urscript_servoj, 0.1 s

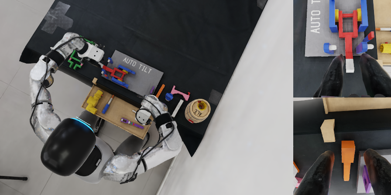R joints -75 -51 82 4 -36 -29 59, 287 -105 29, 18 0 -98, 3 100 0, 39. L joints -64 57 -61 43 -30 -7 -73, 325 169 88, 3 -59 -81, -100 -5 0, 22. Camera 101 -177 1220, 16 9 -98, 49 -87 0
servoj([-1.3072, -0.8876, 1.4375, 0.0742, -0.6357, -0.5006, 1.0293]) # right
rq_move(127) # right
servoj([-1.1117, 0.9986, -1.0627, 0.7499, -0.5196, -0.1248, -1.2666]) # left
rq_move(182) # left

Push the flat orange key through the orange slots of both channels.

servoj([-1.2940, -0.8640, 1.4485, 0.1059, -0.6584, -0.5016, 1.0084]) # right
rq_move(130) # right
rq_move(186) # left
